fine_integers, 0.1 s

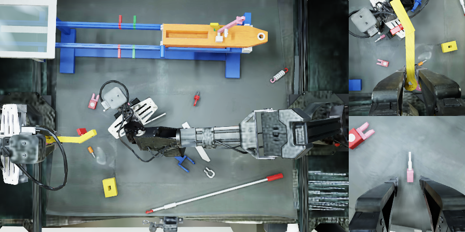R 58 137 20, 45 34 -82, 59 -81 -1, 30. L -32 253 261, 0 -51 -86, -100 -1 0, 11. Camera 10 -13 839, 2 0 -100, 0 -100 0
5791,13672,2040,-26907,-8705,-8271,3008,-3174,25289,26056,19292,-19153,5260,1115

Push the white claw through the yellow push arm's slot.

5945,13743,1884,-26908,-8693,-8281,2998,-3173,25313,26050,19302,-19158,5253,0
